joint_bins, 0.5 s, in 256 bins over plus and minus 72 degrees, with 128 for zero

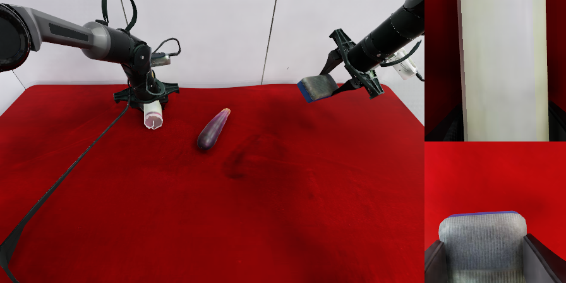R joints -9 110 -79 24 43 40, 455 -302 133, 38 25 -89, -79 -41 -46, 47. L joints -20 136 -98 17 38 -44, 506 154 22, 37 4 -93, 20 -98 4, 48. Camera -19 -14 441, 68 0 -74, -1 -100 0

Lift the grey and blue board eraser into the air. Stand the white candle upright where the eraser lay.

122 141 111 169 142 109 8 125 117 122 117 144 129 12
